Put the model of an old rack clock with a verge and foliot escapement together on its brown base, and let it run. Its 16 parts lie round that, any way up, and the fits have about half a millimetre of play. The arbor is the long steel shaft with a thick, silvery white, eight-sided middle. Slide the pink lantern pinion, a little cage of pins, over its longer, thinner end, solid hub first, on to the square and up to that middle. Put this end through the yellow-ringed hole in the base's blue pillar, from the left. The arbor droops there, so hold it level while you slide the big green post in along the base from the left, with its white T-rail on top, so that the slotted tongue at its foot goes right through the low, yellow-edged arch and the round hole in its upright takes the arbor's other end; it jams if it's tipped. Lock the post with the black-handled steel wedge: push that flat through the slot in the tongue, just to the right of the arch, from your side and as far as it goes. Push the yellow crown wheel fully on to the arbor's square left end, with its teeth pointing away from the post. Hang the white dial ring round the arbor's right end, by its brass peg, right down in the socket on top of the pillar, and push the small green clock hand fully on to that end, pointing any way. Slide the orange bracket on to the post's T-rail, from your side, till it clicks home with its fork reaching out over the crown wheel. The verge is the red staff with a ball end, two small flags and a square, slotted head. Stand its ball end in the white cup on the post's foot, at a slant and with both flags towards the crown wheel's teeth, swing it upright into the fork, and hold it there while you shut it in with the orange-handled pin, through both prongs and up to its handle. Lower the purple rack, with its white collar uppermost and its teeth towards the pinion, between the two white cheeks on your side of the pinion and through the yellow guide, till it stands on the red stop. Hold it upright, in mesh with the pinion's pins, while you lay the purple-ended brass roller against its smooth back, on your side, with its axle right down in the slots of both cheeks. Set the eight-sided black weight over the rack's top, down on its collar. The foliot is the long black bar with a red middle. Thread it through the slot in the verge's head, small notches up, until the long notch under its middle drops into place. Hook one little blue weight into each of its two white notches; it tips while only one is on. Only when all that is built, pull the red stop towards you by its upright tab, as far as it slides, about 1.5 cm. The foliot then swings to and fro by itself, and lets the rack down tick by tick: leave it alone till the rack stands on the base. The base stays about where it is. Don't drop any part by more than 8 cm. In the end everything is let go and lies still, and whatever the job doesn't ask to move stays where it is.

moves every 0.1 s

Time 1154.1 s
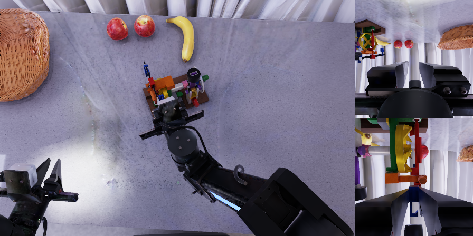C570 R493652318464524590407500463014 L429645277505540592400498506021

R496502499
R497502499
R498502499
R499503500
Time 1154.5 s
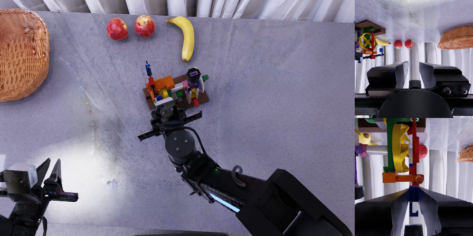C570 R492652318464524590407500463014 L429645277505540592400498506021

R500503500
R500502500
R500502500
R500503500
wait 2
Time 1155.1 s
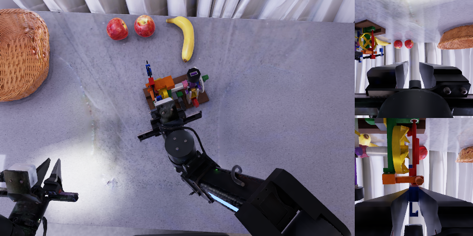C570 R491653318464525590407500463014 L429645277505540592400498506021

hold
hold
R500500500500504500490
R499501500500507500490
R499501499499509500490
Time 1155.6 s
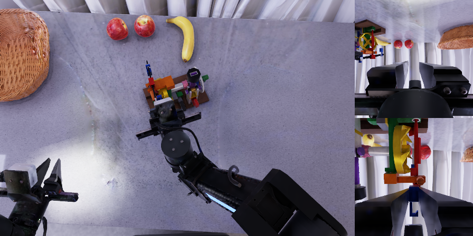C570 R491653318469525592405500468014 L429645277505540592400498506021

R498502498499508500490
R498502499500506500490
R499502499500505500490
R498501499500504500490
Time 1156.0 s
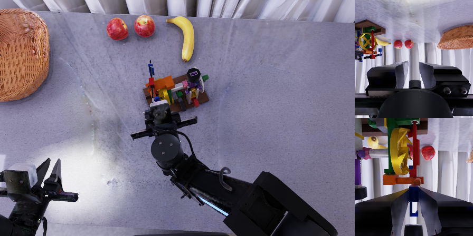C570 R490653317475525594403500475014 L429645277505540592400498506021

R498500499
hold
hold
hold
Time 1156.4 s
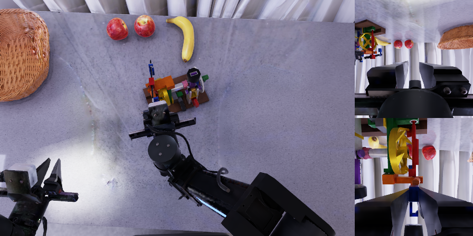C570 R490653317477525594403500476014 L429645277505540592400498506021

hold
R500500500500504500490
R499500500500507500490
R499501499500508500490
R494501496500507500490
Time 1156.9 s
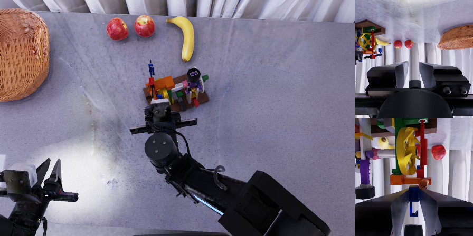C570 R492654319486525596401501485014 L429645277505540592400498506021

R488500493500504500490
R500500500500500500490
R500500500500500500490
R494495497
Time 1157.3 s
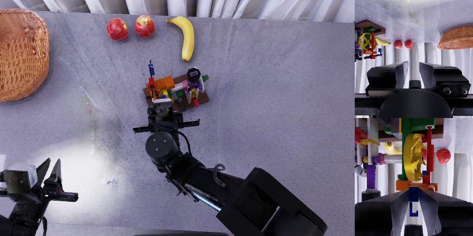C570 R494656319489527596401502488014 L429645277505540592400498506021

R496494498
R501496500
R500496500
R499496500
R499496501
R499496501
